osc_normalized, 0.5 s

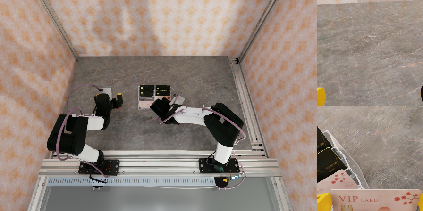R 326 -83 86, 77 -24 -60, -47 -85 -26, 85. L 382 282 93, 90 7 -43, 6 -100 -3, 93. Camera -160 1 943, 49 0 -87, -1 -100 0

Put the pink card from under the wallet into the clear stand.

[0.079, 0.218, 0.125, -0.236, -0.350, 0.314, -0.74, 0.000, 0.000, 0.000, 0.000, 0.000, 0.000, -1.00]
